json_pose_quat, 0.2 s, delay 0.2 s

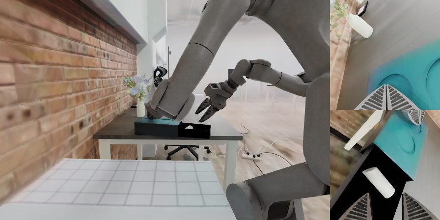R 433 67 107, 58 36 -73, 79 -3 62, 48. L 597 301 83, 85 6 -52, -36 -67 -65, 0. Camera -512 556 336, 94 -29 -18, -30 -95 0
{"right": {"position": [0.433, 0.067, 0.107], "rotation": [0.102, 0.622, 0.690, 0.355], "gripper": 0.048}, "left": {"position": [0.597, 0.301, 0.083], "rotation": [0.221, -0.802, 0.344, -0.436], "gripper": 0.000}}

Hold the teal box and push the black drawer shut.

{"right": {"position": [0.389, 0.045, 0.091], "rotation": [0.029, 0.715, 0.581, 0.389], "gripper": 0.050}, "left": {"position": [0.594, 0.300, 0.078], "rotation": [0.217, -0.805, 0.344, -0.431]}}
